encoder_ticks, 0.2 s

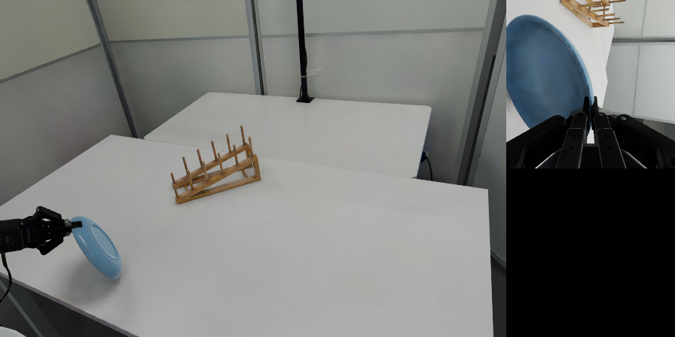R joints 13 -51 57 -167 -43 127 29, 318 169 185, 81 -49 -31, 25 -18 95, 6. Camera -11 -626 736, 69 49 -54, 50 -85 -13
2199,1468,2695,146,1562,3499,2373,6

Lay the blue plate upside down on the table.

2210,1464,2758,154,1569,3445,2403,0
